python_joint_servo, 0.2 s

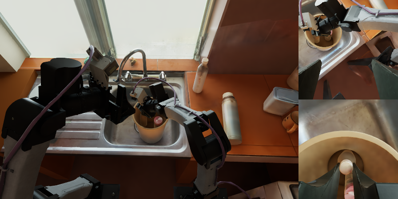R joints 27 109 68 -9 -27 -31, 379 33 66, 31 67 -68, 92 -39 4, 20. L joints -25 70 110 -73 19 -5, 203 70 421, 58 -63 -51, -60 -76 25, 84. Camera -81 -29 872, 55 4 -83, 4 -100 -2
right.servo_j([0.472, 1.895, 1.185, -0.154, -0.467, -0.537])
right.gripper.move(0.020)
left.servo_j([-0.442, 1.214, 1.919, -1.281, 0.337, -0.090])
left.gripper.move(0.084)

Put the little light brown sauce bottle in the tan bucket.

right.servo_j([0.478, 1.976, 1.163, -0.100, -0.443, -0.525])
right.gripper.move(0.000)
